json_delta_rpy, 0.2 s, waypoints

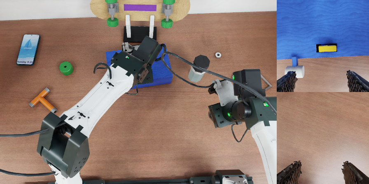R 224 -236 174, 26 8 -96, 28 -96 0, 48. L 379 27 152, 38 0 -92, 8 -100 3, 60. Camera 23 20 891, 37 0 -93, -3 -100 -1

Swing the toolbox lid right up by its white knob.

{"right": {"position": {"x": 0.0, "y": 0.0, "z": -0.1}, "rotation": {"roll": 0.0, "pitch": 0.0, "yaw": 0.1}}, "left": {"position": {"x": -26.7, "y": 18.9, "z": 4.8}, "rotation": {"roll": 2.3, "pitch": -11.5, "yaw": 1.8}, "grip": 0.60}}
